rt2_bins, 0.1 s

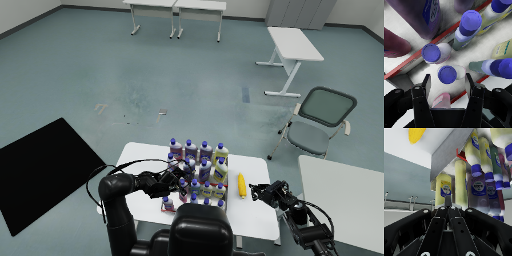R 364 -301 309, 63 47 -62, -60 80 0, 0. L 354 87 211, 28 -20 -94, -60 -80 0, 54. Camera -42 8 1223, 65 4 -76, 9 -100 3

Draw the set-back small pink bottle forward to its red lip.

0 128 128 128 128 128 128 255 130 127 124 127 127 129 96
